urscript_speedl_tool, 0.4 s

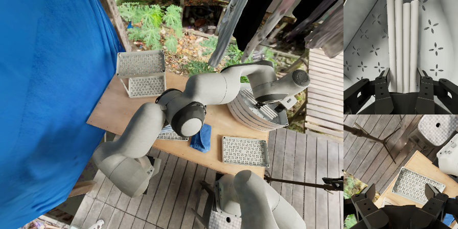R 616 560 -49, 1 100 0, -95 1 -31, 85. L 522 744 333, 15 98 13, -75 20 -63, 43. Camera 922, 0 94 33, 100 0 0

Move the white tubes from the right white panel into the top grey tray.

speedl(in_tool([0.000, 0.000, 0.000, 0.00, 0.00, 0.00]), a=5) # right
rq_move(1) # right
speedl(in_tool([-0.001, 0.000, -0.003, 0.00, 0.00, 0.00]), a=5) # left
rq_move(68) # left
